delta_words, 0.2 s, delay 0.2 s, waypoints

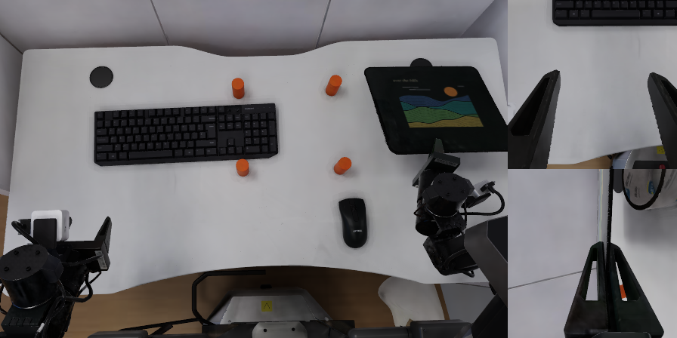R 373 805 223, 28 37 89, -6 93 -37, 2. L -278 685 53, -2 68 73, 100 0 2, 59. Camera 945, 0 98 21, 100 0 0

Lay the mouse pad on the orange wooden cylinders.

R left 160 up 12 near 12 tipaway 8 ccw 1 tipright 3 close 2 L right 1 tipleft 1 open 1
